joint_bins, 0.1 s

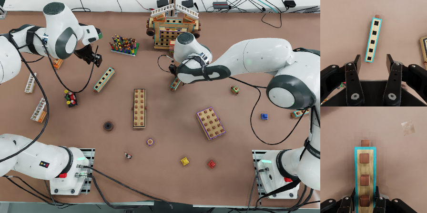R joints 36 44 10 -93 -12 137 82, 483 -43 19, 0 -2 -100, -50 -86 1, 32. L joints -17 -7 4 -139 -2 134 7, 463 401 208, 2 -4 -100, -34 -94 3, 49. Camera -49 58 1044, 33 1 -95, 1 -100 -1

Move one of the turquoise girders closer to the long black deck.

128 128 128 128 128 128 128 0 128 128 128 128 128 128 128 143
